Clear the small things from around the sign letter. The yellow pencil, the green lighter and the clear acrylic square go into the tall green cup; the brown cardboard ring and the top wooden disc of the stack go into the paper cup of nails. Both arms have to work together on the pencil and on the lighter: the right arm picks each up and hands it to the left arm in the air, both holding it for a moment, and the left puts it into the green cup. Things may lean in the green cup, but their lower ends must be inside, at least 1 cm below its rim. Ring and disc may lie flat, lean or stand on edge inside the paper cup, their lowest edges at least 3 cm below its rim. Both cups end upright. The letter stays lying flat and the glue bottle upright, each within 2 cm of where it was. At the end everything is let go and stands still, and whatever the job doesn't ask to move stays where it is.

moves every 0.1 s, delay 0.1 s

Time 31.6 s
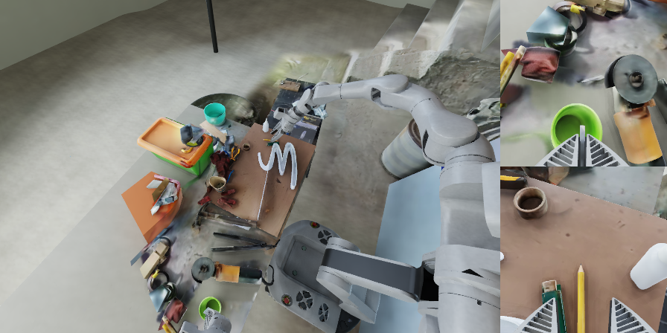C558 R527739452454588506512500599050e629633403 L462711236473591530541483590004e546615168

R498501499 L499501497
L499501499
hold
L498501499
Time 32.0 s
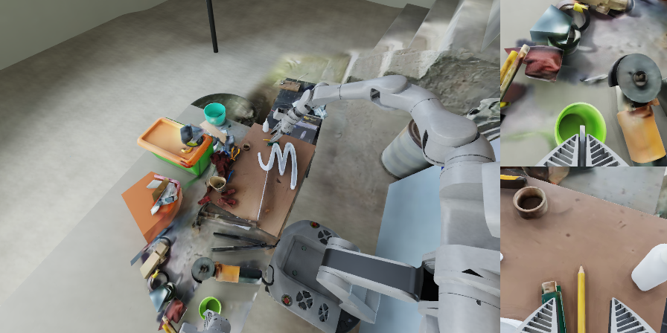C558 R527739452454588506512500599050e628633403 L462711235473592529541483590004e546614168

hold
hold
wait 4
R500501499500500500467 L492510504
R500502500500501500467 L485519509
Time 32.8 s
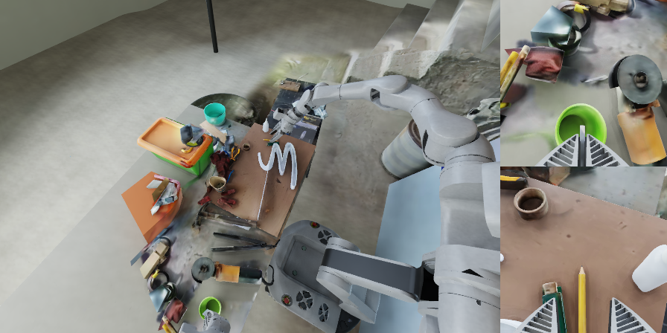C558 R527739452454588506512500599043e628633403 L462712235474592529540483590004e545614169

R500502500500501500483 L485521511
R500502501501501500505 L489520509
R500502501 L495513506e498520501
L497510506e501527499
